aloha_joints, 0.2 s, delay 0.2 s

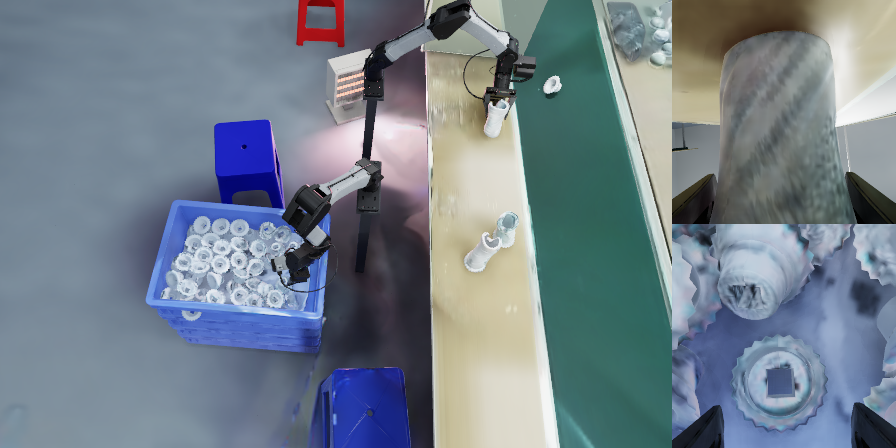R joints -130 157 51 48 15 25, -273 -508 -226, -52 -21 -83, -36 93 -1, 62. L joints -8 136 106 -56 59 -89, 439 44 72, -9 -85 -52, 99 -15 8, 62. Camera -53 -1111 1389, -3 46 -89, 100 7 0
[-0.140, 2.381, 1.849, -0.976, 1.027, -1.550, 0.63, -2.267, 2.738, 0.882, 0.831, 0.268, 0.441, 0.64]

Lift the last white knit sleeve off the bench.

[-0.142, 2.332, 1.746, -0.895, 1.014, -1.552, 0.21, -2.309, 2.895, 1.070, 0.813, 0.201, 0.387, 0.62]
